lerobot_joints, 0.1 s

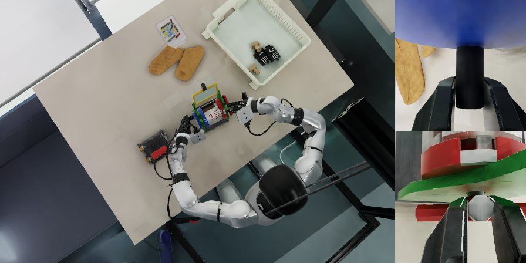R joints -52 -56 33 -15 10 32 48, 346 -64 115, 48 60 -64, 83 -8 55, 13. L joints -66 56 -73 29 -6 -22 -10, 410 100 65, 64 -62 -45, -54 6 -84, 16. Camera 188 191 1474, 11 -7 -99, -55 -84 0
{"right_j1.pos": -52.0, "right_j2.pos": -56.0, "right_j3.pos": 33.0, "right_j4.pos": -14.9, "right_j5.pos": 9.6, "right_j6.pos": 31.9, "right_j7.pos": 48.1, "right_grip.pos": 16, "left_j1.pos": -66.3, "left_j2.pos": 56.4, "left_j3.pos": -73.2, "left_j4.pos": 28.8, "left_j5.pos": -5.5, "left_j6.pos": -22.2, "left_j7.pos": -9.7, "left_grip.pos": 20}

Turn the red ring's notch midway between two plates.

{"right_j1.pos": -42.9, "right_j2.pos": -58.0, "right_j3.pos": 32.4, "right_j4.pos": -23.1, "right_j5.pos": 3.1, "right_j6.pos": 28.2, "right_j7.pos": 36.7, "right_grip.pos": 0, "left_j1.pos": -65.6, "left_j2.pos": 56.5, "left_j3.pos": -73.7, "left_j4.pos": 28.2, "left_j5.pos": -5.4, "left_j6.pos": -22.7, "left_j7.pos": -9.7, "left_grip.pos": 14}
